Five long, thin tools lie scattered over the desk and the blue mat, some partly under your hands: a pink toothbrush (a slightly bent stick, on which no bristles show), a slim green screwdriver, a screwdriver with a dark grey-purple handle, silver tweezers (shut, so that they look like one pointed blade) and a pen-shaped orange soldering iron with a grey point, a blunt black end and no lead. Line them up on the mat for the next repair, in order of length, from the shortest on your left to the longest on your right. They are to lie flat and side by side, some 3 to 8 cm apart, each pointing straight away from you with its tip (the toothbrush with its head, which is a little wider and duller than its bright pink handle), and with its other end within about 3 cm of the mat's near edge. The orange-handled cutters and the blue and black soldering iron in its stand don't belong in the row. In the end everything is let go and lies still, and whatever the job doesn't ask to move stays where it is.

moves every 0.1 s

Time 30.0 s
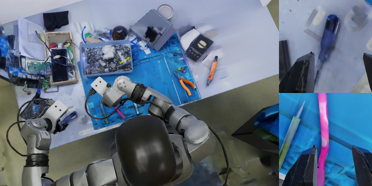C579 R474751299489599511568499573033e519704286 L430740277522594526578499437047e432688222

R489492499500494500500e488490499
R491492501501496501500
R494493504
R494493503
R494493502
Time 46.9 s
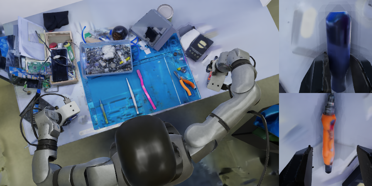C579 R576749326503600508405500531043e575672291 L430761280515598509554499416020e433698233

L501485498
L500471499
L500461501
L501471501
L503486501
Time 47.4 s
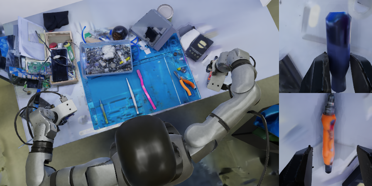C579 R576749326503600508405500531043e575672291 L429750280514599509554500416020e431692231

L502497500
L500498500
L500498500
L499498500
hold
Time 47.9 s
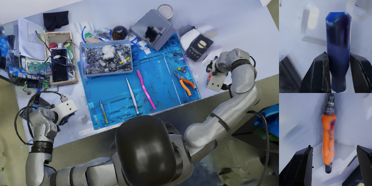C579 R576749326503600508405500531043e575672291 L430750280515598510554500416020e431692231

hold
hold
hold
L510497501500503500490
L521494503501506501490
L533491505502511502490
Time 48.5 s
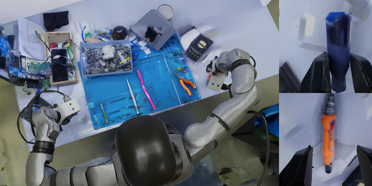C579 R576749326503600508405500531043e575672291 L434748280516598509551500414020e431692231

L538490506503513502490
L532492506503512502490
L533493506502513502490
L536492508502514502490
L538492508502515502490
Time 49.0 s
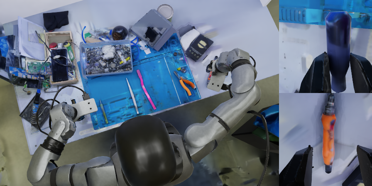C579 R576749326503600508405500531043e575672291 L449743284515598511533505406020e431693235

L539493507502516503490
L539494507502518503490
L535495506502516503490
L534497506501517503490
L536496507502518503490e508498533
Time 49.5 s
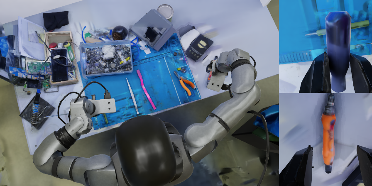C579 R576749326503600508405500531043e575672291 L465740288515598510509509401020e433696246

L531497506502516502490e507495529
L531499504500516502490
L537501505500519501490
L529499507501516502490
L527500507502516503490
